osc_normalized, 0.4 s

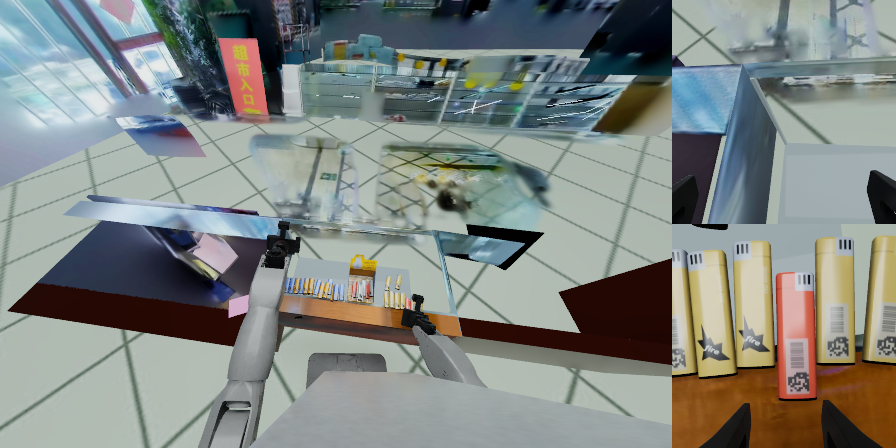R 330 -271 44, 43 -9 -90, -24 -97 -1, 37. L 596 293 277, 79 9 -61, -2 -99 -17, 89. Base. Camera 160 60 1003, 58 1 -81, 1 -100 -1

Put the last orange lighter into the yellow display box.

[-0.048, -0.033, -0.006, -0.016, 0.007, -0.006, 0.14, 0.000, 0.000, 0.000, 0.000, 0.000, 0.000, -0.99, 0.000, 0.000, 0.000]
